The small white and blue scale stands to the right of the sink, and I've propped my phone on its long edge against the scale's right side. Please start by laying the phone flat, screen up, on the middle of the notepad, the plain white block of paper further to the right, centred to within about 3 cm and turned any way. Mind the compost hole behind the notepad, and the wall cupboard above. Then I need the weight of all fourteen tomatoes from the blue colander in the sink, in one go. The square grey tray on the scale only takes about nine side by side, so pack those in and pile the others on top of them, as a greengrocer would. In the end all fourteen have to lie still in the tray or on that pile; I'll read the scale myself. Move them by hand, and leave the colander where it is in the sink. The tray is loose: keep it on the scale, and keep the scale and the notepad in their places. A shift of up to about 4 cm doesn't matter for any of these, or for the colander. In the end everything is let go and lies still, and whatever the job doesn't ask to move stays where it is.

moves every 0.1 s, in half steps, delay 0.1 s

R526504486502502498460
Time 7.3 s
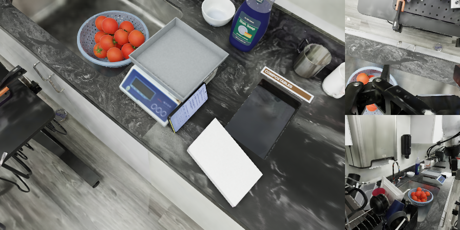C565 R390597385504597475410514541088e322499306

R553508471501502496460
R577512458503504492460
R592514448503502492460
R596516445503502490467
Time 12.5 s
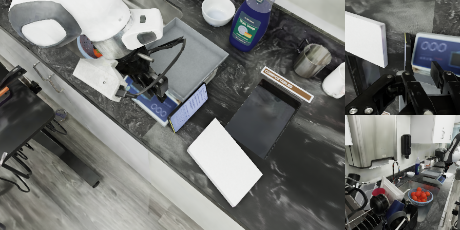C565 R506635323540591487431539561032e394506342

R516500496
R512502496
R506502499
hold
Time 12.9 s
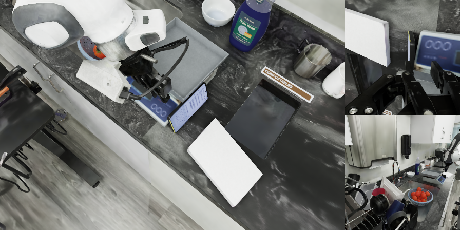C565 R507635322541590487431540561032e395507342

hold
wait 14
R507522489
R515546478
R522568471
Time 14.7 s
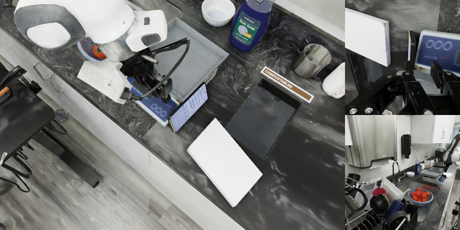C565 R508635322541590487431540561032e396507342

R530578470
R533570475498502498500
R534562483
R535552489
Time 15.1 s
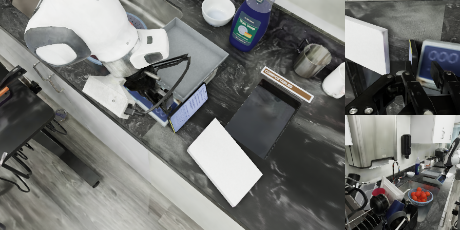C565 R509644318541590487432540561032e401512340

R531544494
R528534494
R523530493
R521528493
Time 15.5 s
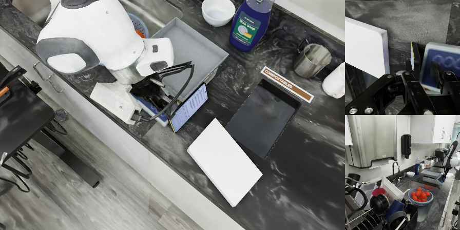C565 R512648317541590486432540561032e405516340

R522528495
R522530495
R522532495
R520530495
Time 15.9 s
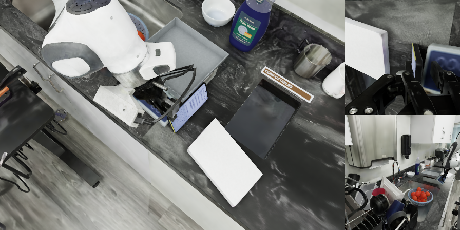C565 R513651317541590486432540561032e407518340

R518526496
R516520496
R514516498
R512512498
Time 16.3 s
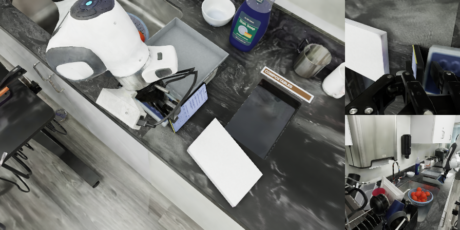C565 R514653317541590486432541561032e409519340

R512512498
R510510499
R506508497
R504506499
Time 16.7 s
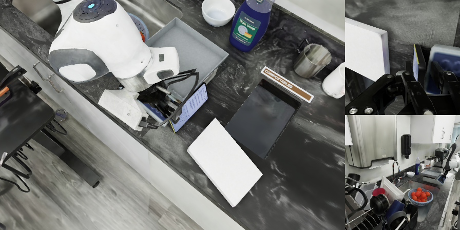C565 R515653316541590486432541561032e409520339

hold
hold
hold
hold
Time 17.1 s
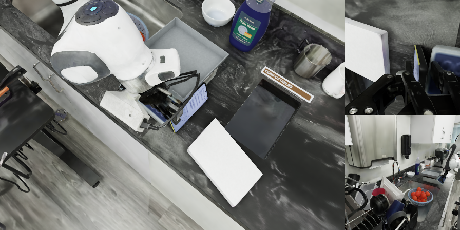C565 R516654316541590486432541561032e410521339

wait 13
R496498501500500500468
R498498500500500500468
R498498500500500500471
R496498501500500500481
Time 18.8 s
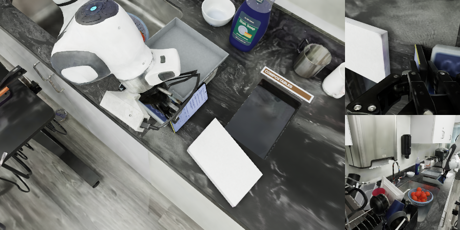C565 R516654316541590486432541561019e410521339

R496498501500500500488
R496498501500500500488
R496498501500500500488
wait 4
R514488486
R531478472498500498490
R545450458488498487490
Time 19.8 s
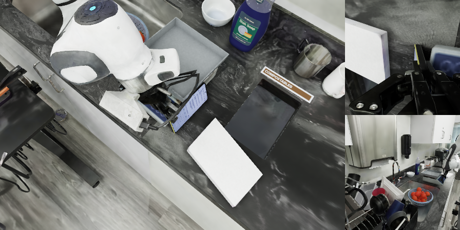C565 R516654316542590486432541561012e410521339

R557426446479498479490
R564434431472498469490
R563450427467496466490
R549478445474498473490
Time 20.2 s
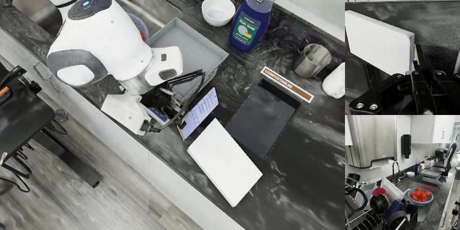C565 R521645308550584478437553558012e409521342

R548506437475498475490
R553520426474498473490
R557520426474498473490
R566520417474498471490
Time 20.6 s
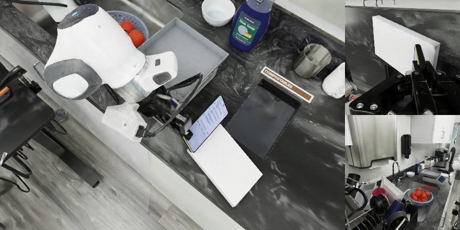C565 R524643298560574470444566551012e413526347

R572518418472498469490
R573516426474498469490
R570522436474498471490
R566528451479496475490
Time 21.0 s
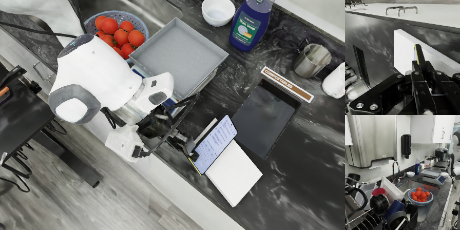C565 R528644286568563461453577543012e419538349

R562530464481496478490
R557528472483494480490
R550520481488496485490
R543520490492496489490
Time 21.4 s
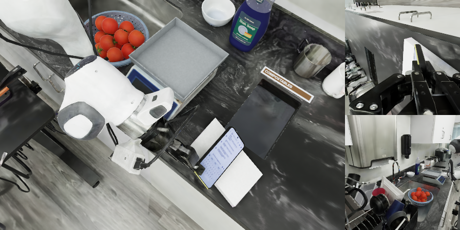C565 R532647279572554456459584537012e423549350

R538520497495496491490
R536520499495496493490
R532522500497496492490
R530524498497496492490
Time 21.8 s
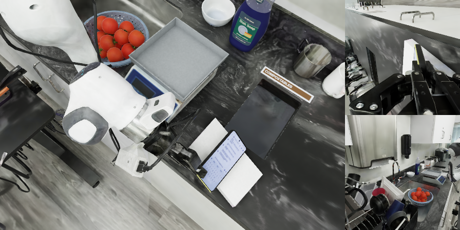C565 R533650278573552456461585535012e424554350

R530524498497496492490e508558503
R530520496497496492490e508554503
R528514498497496494490
R529512504497494494490
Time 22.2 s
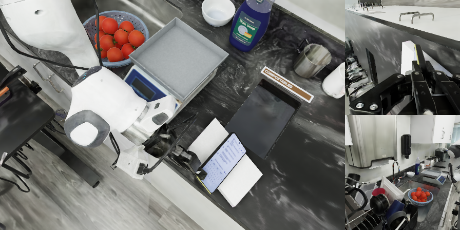C565 R534652277573552455462585536012e424557351

R527510507497494494490
R527508507497494496490
R527508507497494496490
R523508505497494496490
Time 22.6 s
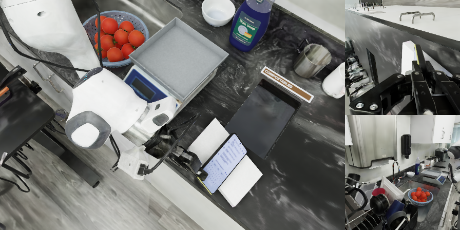C565 R534652277573551455462586535012e425558351

R519506506
R510504503
R506502499
hold
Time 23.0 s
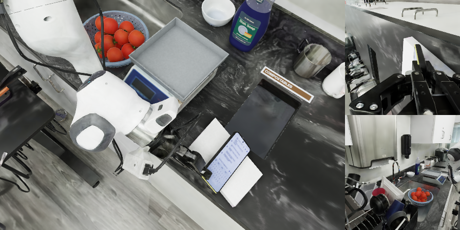C565 R537653278575549456463587533012e425562351

hold
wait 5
R496500499
hold
hold
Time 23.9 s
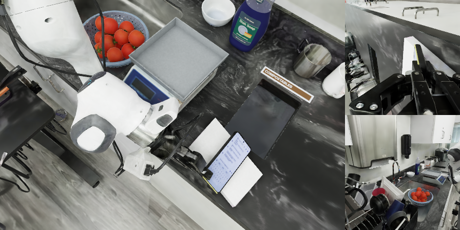C565 R538653278576549457463587533012e425562351

hold
hold
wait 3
R498500502500500502540
R498498502500500502540
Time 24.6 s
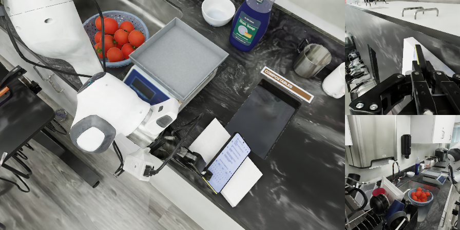C565 R537653278576549457463587533012e425562350

R498498502500500502540
R496500501498500502540
R496502499498500502534
R496502499498500502524
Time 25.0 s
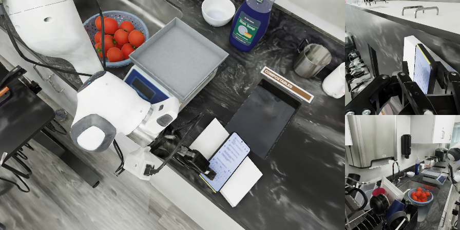C565 R538653278576549457463587534042e425562350

R496502499498500502515
R498500500498500500506
hold
hold
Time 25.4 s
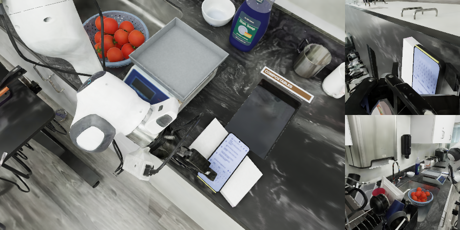C565 R537653278575550457462586533066e425562351

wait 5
R479490509500500500500
R458480520
R449436523501494508500
R446394521504488514500
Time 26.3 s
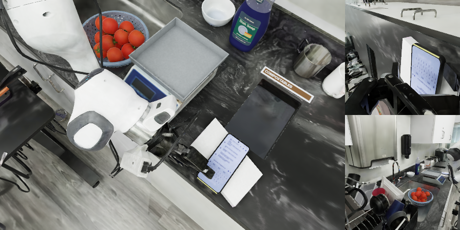C565 R535652279575550456461586532066e424559353

R441368526507482519500
R433352529509480523500
R428382552509482523500
R425420570509484523500
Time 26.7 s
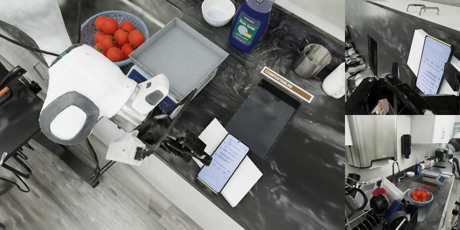C565 R530635283574556463451583527066e419541355

R425454587507486523500
R439484575505488520500
R443498576502490518500e446432501
R447504574502490518500
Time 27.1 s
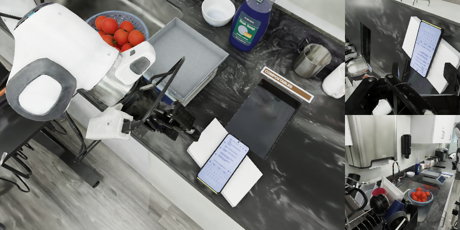C565 R521625294571563470442578525066e409523353

R446504578502490518500
R455500560502492512500
R456496562502492512500
R454496563502492512500
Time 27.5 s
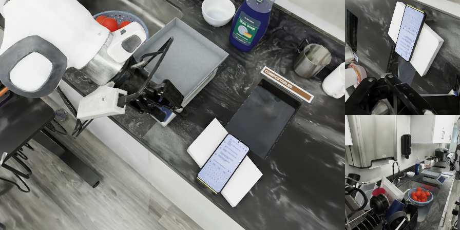C565 R515627306568569474435573522066e402516355

R451496569500492514500
R459492554500494512500
R457492556500494512500
R455494558502494512500
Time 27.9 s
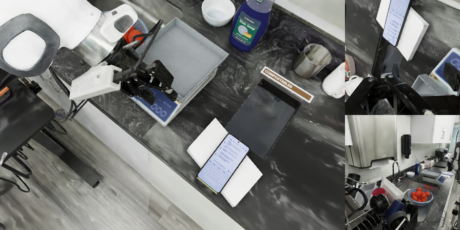C565 R509627317565573478429568518066e396511357

R452494565500492514500
R462494549501494510500
R460494552499494510500
R461494554500494512500
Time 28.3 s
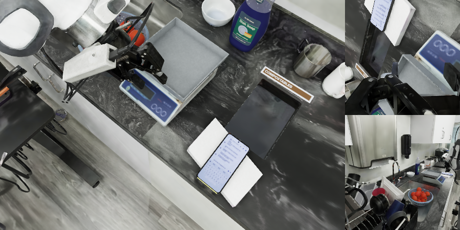C565 R503628328561577482424564515066e390507359

R456496562500492512500
R466494551501494510500
R465496553501494510500
R465496553502494512500
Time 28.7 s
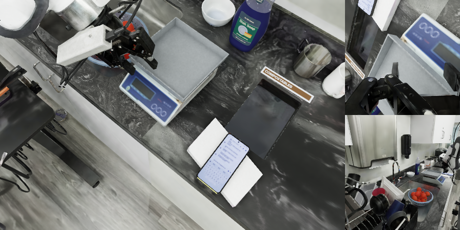C565 R496629339557581485420559511066e385504360

R460498562500492512500
R470494548501494510500
R468496551501494510500
R469498553501494510500
